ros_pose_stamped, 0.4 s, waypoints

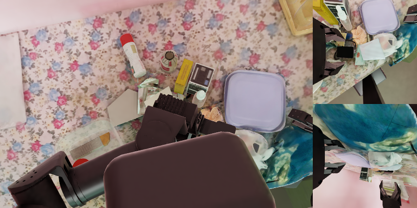R 239 -401 53, 66 55 -52, 31 43 85, 40. L 253 -86 84, -10 -14 -99, -84 55 1, 67. Camera 99 26 1088, 24 -5 -97, -21 -98 0
right_pose: {position: {x: 0.2390, y: -0.4009, z: 0.0533}, orientation: {x: 0.316, y: 0.811, z: 0.431, w: 0.238}}
right_gripper: {position: 0.0400}
left_pose: {position: {x: 0.2525, y: -0.0861, z: 0.0844}, orientation: {x: 0.474, y: -0.877, z: 0.038, w: 0.077}}
left_gripper: {position: 0.0675}

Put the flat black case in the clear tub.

right_pose: {position: {x: 0.2391, y: -0.4009, z: 0.0533}, orientation: {x: 0.316, y: 0.811, z: 0.431, w: 0.237}}
right_gripper: {position: 0.0395}
left_pose: {position: {x: 0.2456, y: -0.0945, z: 0.0246}, orientation: {x: 0.471, y: -0.878, z: 0.038, w: 0.076}}
left_gripper: {position: 0.0681}
